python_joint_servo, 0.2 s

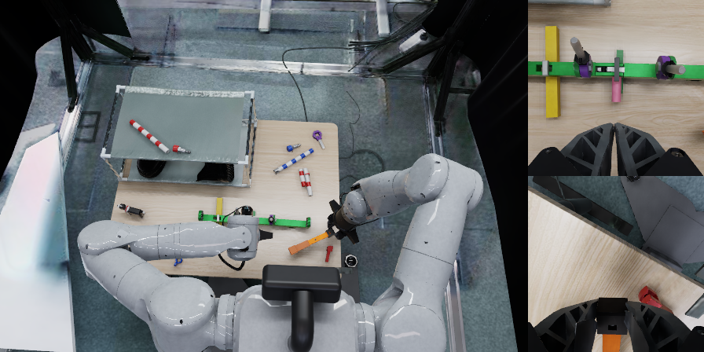R joints 16 -73 -78 -101 -130 6 -16, 308 -151 59, -12 21 -97, -88 -48 0, 24. L joints 37 -36 0 -134 -126 5 83, 267 118 137, 27 0 -96, 1 -100 0, 0. Camera -23 53 1304, 38 2 -92, 5 -100 0
right.servo_j([0.286, -1.269, -1.356, -1.756, -2.269, 0.099, -0.286])
right.gripper.move(0.024)
left.servo_j([0.640, -0.623, 0.008, -2.342, -2.197, 0.094, 1.442])
left.gripper.move(0.000)

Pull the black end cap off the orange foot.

right.gripper.move(0.011)
left.servo_j([0.638, -0.628, 0.008, -2.342, -2.196, 0.098, 1.441])
